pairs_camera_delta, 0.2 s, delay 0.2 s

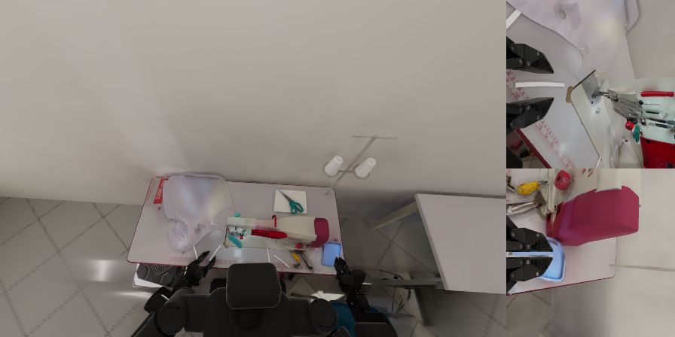R 433 462 1071, 0 -39 92, 100 2 1, 9. L -233 485 1182, 47 -34 82, 82 51 -26, 40. Camera 1325, 2 -48 -88

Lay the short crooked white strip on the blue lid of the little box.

R: position x=+0 y=-6 z=+24 rotation rx=-0.2 ry=-0.2 rz=+0.1 grip=-9 | L: position x=+0 y=+0 z=+0 grip=+1
